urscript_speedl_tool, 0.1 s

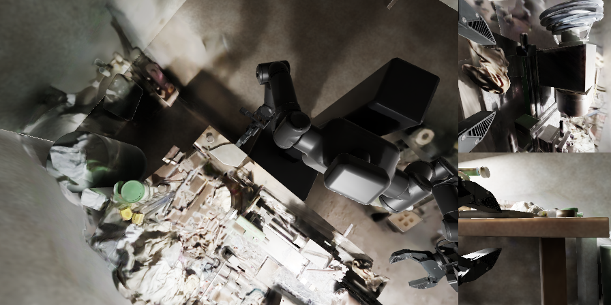R 53 1214 202, -64 1 -77, 4 100 -1, 65. L 678 944 -367, -63 60 -50, -63 -1 78, 108. Camera 1176, 1 99 14, 100 -1 0

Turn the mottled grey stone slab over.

speedl(in_tool([0.002, 0.003, 0.005, 0.00, 0.00, 0.00]), a=5) # right
rq_move(104) # right
speedl(in_tool([0.000, 0.000, 0.000, 0.00, 0.00, 0.00]), a=5) # left
rq_move(0) # left
